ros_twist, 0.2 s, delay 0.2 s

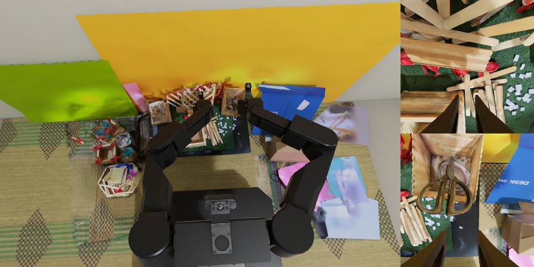R 553 -195 221, 36 -2 -93, -1 -100 2, 34. L 577 9 100, 13 -2 -99, 7 -100 3, 18. Camera 58 57 1240, 35 -2 -94, -6 -100 0

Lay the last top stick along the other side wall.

right_twist: {linear: {x: -0.046, y: -0.031, z: -0.001}, angular: {x: -0.02, y: -0.14, z: 0.02}}
right_gripper: {position: 0.033}
left_twist: {linear: {x: 0.008, y: -0.001, z: -0.044}, angular: {x: 0.00, y: -0.01, z: 0.03}}
left_gripper: {position: 0.018}
